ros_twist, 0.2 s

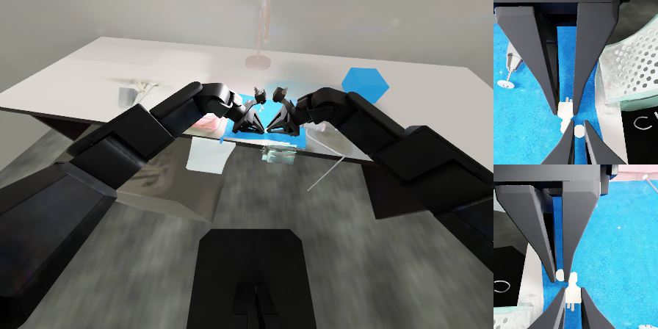R 565 -56 26, 13 73 -67, 99 -17 1, 13. L 558 -25 24, -11 -77 -63, -99 15 -1, 8. Base. Camera 219 25 376, 50 0 -86, 0 -100 0

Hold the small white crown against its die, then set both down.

right_twist: {linear: {x: 0.003, y: -0.001, z: 0.003}, angular: {x: 0.01, y: -0.01, z: 0.00}}
right_gripper: {position: 0.008}
left_twist: {linear: {x: -0.013, y: -0.010, z: 0.004}, angular: {x: -0.01, y: 0.01, z: -0.04}}
left_gripper: {position: 0.004}
cmd_vel: {linear: {x: 0.000, y: 0.000}, angular: {z: 0.00}}
